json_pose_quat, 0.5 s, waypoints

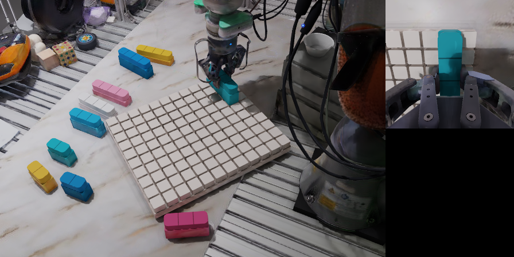R 386 -169 76, 0 0 -100, -56 -83 0, 31. Camera 75 552 758, 33 -58 -75, -89 -45 -5
{"arm": {"position": [0.386, -0.169, 0.076], "rotation": [0.001, 0.957, -0.290, -0.001], "gripper": 0.031}}

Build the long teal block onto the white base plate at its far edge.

{"arm": {"position": [0.385, -0.168, 0.072], "rotation": [0.001, 0.956, -0.292, -0.003], "gripper": 0.000}}
